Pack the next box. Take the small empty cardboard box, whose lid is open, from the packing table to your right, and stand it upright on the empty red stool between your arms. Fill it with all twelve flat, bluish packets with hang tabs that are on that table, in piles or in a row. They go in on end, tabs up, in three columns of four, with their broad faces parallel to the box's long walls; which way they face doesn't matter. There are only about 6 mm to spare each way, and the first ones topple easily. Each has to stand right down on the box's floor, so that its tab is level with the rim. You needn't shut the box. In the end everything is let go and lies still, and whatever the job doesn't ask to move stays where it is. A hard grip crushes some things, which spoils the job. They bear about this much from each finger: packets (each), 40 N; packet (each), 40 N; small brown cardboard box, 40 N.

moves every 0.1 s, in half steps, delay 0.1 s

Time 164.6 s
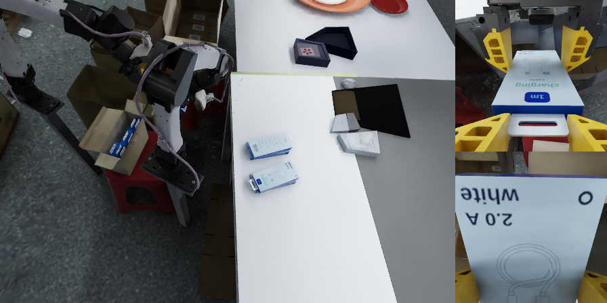C561 R463685412427567514482501402066 L449669414566574485481498402040

R499500499500500500521
R500500497500500500512
R500502497
R499500499
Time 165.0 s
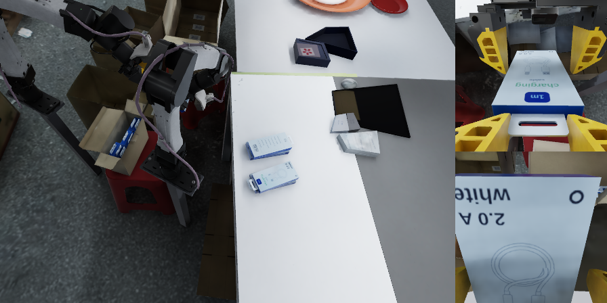C561 R463685412427567514482501402086 L449669414566574486482498402040

R499500499
R499500499
R499500499
R509492498 L489502494503502506500
R517484495 L476504489504504513500
R552474498505500493500 L447508478509504530500
R587466507512498484500 L429500467512506537500
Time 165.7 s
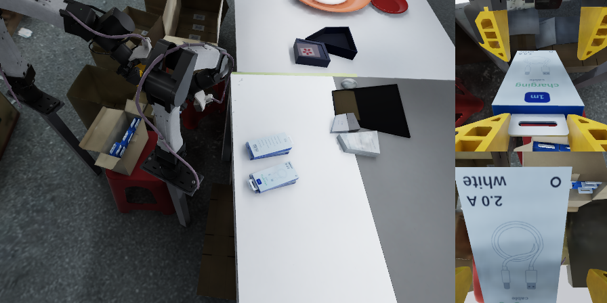C561 R463684410426566511483497402086 L445673414559580487483497402040

R630488512520494468500 L420486454516510542500
R652510513525488456500 L420478451518510543500
R667524499522484447500 L417484451519508545500
R671526485518480446500 L416494452519506548500
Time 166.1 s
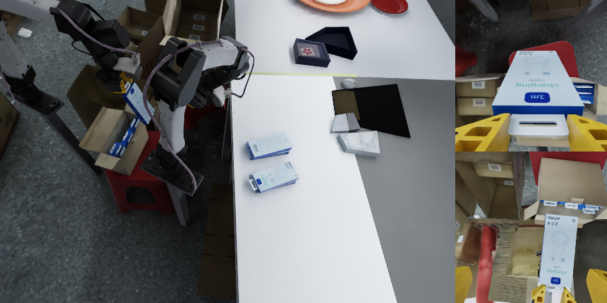C561 R483681412436575518482509402086 L425676406527596490477497403040

R675522473514478444500 L424512458518504543500
R674522463508478444500 L437524463515502538500
R672518448501478445500 L463540477510500523500
R670514437497478446500 L481550488508498512500
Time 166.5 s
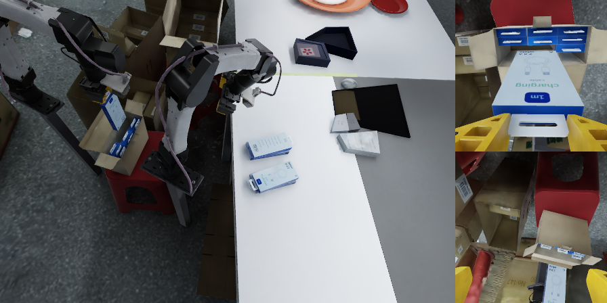C561 R509683408456587521491519402086 L410680399498600499473498404040

R666510424491480449500 L490550498504498504500
R663508414488480451500 L492546500
R655504402481480455500 L496526498
R649502394478480458500 L499512499
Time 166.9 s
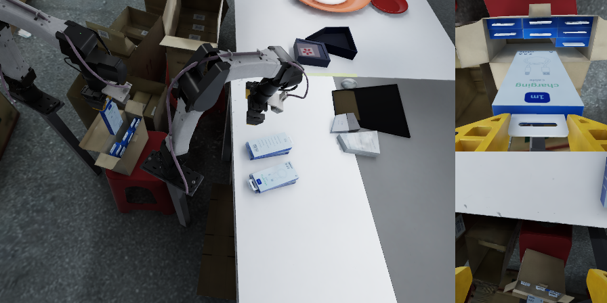C561 R531684398475595517501518402086 L408687399494600500474499404040

R629498398476482462500 L500504497
R614496402476484468500 L500504497
R583496427481486476500
R563498445485490481500
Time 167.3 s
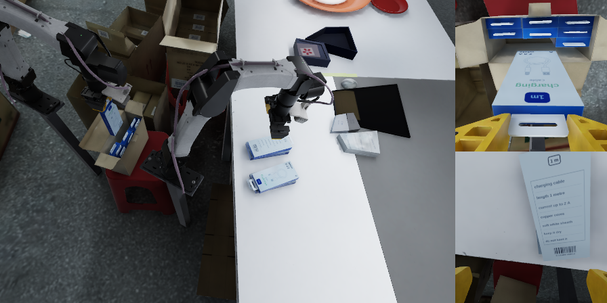C561 R552684382492600506510507401086 L408689398494600500474499404040

R541498468489494488500
R529498482493496493500
R525498488496498493500
R519500488
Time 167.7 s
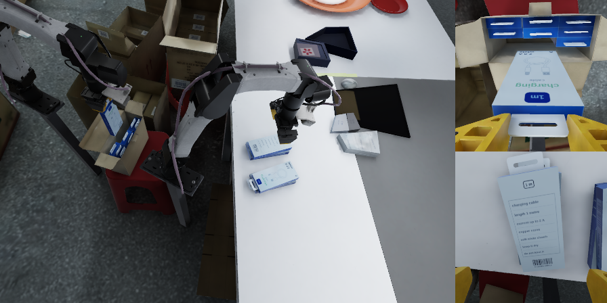C561 R556684378497600502515503401086 L408689398494600501474499403040

R517500489
R517500489
R516500491
R512500495
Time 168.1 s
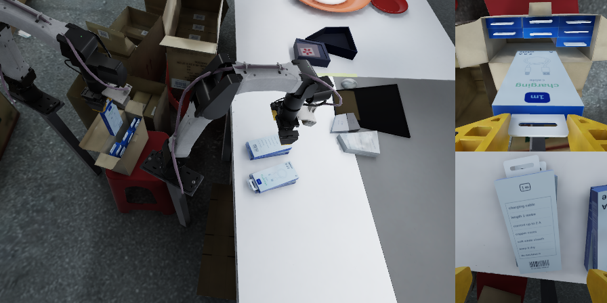C561 R557684377498600501515502401086 L408689398494600501474499404040

R507500499
hold
hold
hold
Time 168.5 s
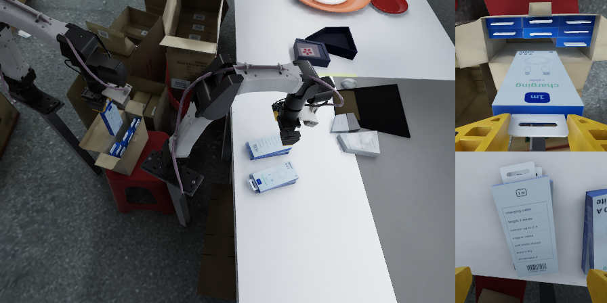C561 R558684376499600501515501401086 L408689398494600501474499404040

hold
R492510500500498503500 L501508501
R483520496498496504500 L501518501501498499500
R457548491497488511500 L500526503
R430574483495482518500 L498528504
R429580484496476517500 L497526503
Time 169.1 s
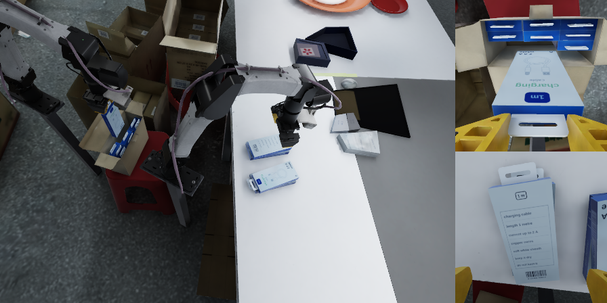C561 R558687376499600501516501401086 L408691398495600501474500403040

R441568489500474508500 L497526503
R463550495503478500500 L497526503
R477540499503482497500 L497526503
R489526502503488494500 L497524503
